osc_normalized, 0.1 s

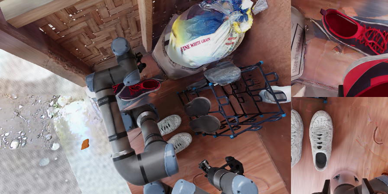R 272 -150 414, -16 -2 -99, 14 -99 0, 44. L 199 466 251, 11 -9 -99, -97 -23 -9, 11. Camera 143 207 1368, 3 7 -100, 90 -43 0

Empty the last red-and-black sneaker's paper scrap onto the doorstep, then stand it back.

[0.000, 0.000, 0.000, 0.000, 0.000, 0.000, -0.02, 0.083, 0.003, -0.157, 0.002, -0.069, -0.166, 0.99]
